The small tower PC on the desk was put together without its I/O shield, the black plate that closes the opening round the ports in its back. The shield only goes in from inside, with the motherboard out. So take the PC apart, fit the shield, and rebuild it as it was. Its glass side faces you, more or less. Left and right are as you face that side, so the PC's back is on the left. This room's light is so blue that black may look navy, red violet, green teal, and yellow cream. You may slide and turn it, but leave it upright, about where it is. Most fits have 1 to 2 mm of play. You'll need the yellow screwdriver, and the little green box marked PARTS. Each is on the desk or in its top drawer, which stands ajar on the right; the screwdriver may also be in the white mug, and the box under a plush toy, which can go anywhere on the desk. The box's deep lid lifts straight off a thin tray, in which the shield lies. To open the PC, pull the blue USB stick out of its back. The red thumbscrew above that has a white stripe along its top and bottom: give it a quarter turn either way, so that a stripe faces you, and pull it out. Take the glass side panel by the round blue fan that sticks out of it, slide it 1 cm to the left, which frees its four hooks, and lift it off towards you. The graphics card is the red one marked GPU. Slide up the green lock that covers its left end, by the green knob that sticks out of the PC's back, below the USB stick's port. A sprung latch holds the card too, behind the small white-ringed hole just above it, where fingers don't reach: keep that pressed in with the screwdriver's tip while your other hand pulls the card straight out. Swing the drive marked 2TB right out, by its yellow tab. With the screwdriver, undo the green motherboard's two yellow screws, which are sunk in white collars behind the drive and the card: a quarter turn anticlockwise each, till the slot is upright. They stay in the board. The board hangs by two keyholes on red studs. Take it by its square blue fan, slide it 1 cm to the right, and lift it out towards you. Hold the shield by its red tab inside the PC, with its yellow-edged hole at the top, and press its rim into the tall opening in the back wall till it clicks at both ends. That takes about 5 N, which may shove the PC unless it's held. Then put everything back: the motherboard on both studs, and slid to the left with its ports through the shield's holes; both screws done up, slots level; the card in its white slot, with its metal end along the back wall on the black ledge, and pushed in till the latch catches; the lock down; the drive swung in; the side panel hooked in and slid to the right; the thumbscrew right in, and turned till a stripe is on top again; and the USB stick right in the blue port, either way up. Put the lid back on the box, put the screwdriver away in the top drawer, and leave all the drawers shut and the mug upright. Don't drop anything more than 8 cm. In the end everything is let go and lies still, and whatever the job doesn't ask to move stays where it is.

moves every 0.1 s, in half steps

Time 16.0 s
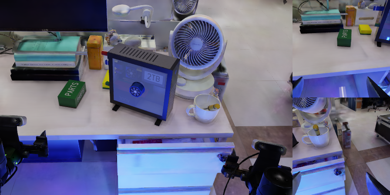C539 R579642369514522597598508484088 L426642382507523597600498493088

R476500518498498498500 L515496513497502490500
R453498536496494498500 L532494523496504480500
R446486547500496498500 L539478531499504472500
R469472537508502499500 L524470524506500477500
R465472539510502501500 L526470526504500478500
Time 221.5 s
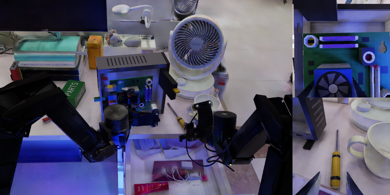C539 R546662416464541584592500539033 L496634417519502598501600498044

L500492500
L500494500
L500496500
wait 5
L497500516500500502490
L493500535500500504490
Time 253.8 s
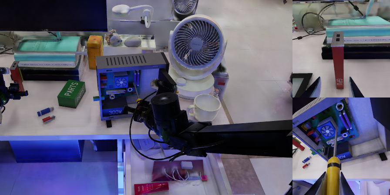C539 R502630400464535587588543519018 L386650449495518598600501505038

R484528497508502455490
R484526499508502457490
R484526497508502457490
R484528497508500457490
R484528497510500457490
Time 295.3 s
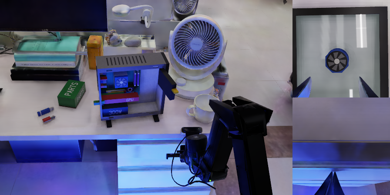C539 R547694414494558582600501506000 L340654431498593535600500505065

R500476518512502501500
R502476518512502501500
R502476518512502501500
R502476518510502501500
R501482514508502501500
R501484512506500501500
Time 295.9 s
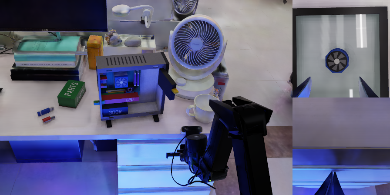C539 R547694415494556582600501506000 L340654431498593535600500505065

R501484512506500501500
R502480482508500501500
R504476451508498501500
R503482427
R499498446
R492472481502484502500
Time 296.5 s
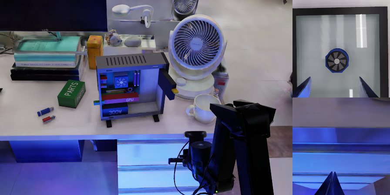C539 R547687407492551586600502508000 L340654431498593535600500505065

R486444497507470505500
R478430506509460507500
R474438506505456506500
R474442504502454504500
R474442502502454504500
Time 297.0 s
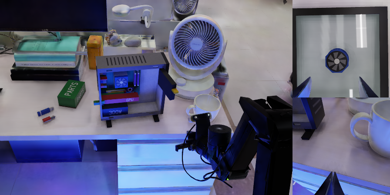C539 R544667412466538586593505535000 L340654431498593535600500505065

R472444503503456506500
R472444503503456506500
R472442503505454506500
R472440503505454506500
R470440503505454508500
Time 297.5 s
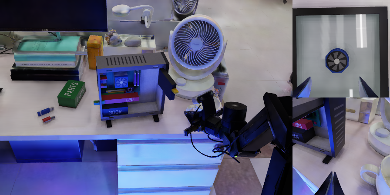C539 R539649417438527574577503564000 L340654431498593535600500505065

R472438501503456508500
R472438501503456508500
R474436500503456508500
R474438500505454508500
R474442502503454508500
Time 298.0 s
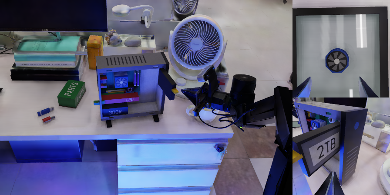C539 R535629421416516553553498585000 L340654431498593535600500505065

R481472494497470506500
R491500487492486503500
R495516486490494501500
R497514488490496501500
R497512490490496501500
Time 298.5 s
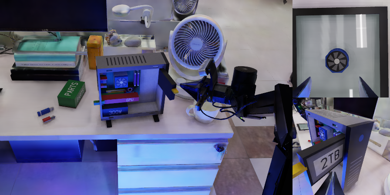C539 R533626421412515546546498589000 L340654431498593535600500505065

R495512490490496501500
R497508492494496501500
R498504496
hold
hold
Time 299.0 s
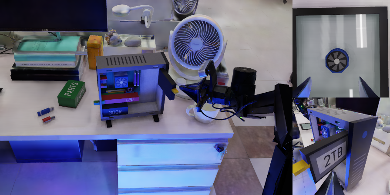C539 R533627420412516544544501590000 L340654431498593535600500505065

hold
hold
R475498486500506500500
R447494473500512498500
R432490476502524498500
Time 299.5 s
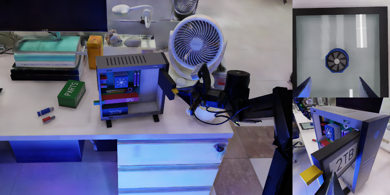C539 R526628417413518547548501588000 L340654431498593535600500505065

R437488490502534500500
R438492504502540502500
R439492512502542504500
R442490523502544504500
R449490531502542504500
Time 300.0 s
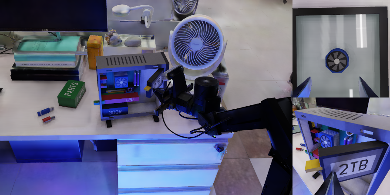C539 R510628418430518569571500571000 L340654431498593535600500505065

R470490525502528504500
R480492528502524504500
R483490532502526504500
R481490534502526502500
R490490523502518502500
